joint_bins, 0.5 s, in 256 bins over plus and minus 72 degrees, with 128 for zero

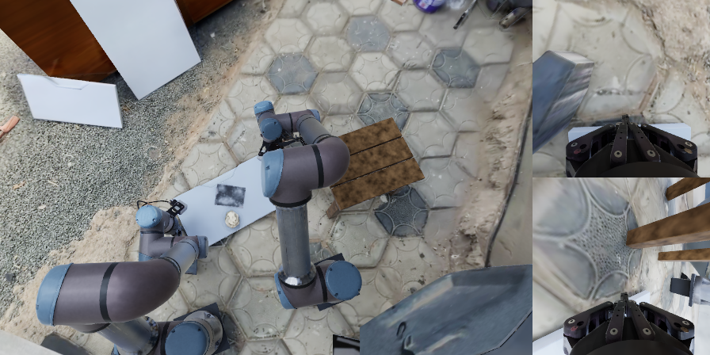R joints 79 -47 92 -94 -99 -104, 482 -248 32, -66 -2 -75, -75 -12 66, 0. L joints 71 -69 140 -163 -94 66, 403 236 25, 1 -9 -100, 99 10 0, 0. Camera 64 -19 1343, 30 -11 -95, -35 -94 0

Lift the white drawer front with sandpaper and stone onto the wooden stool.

128 128 128 128 128 128 0 128 128 128 128 128 128 0
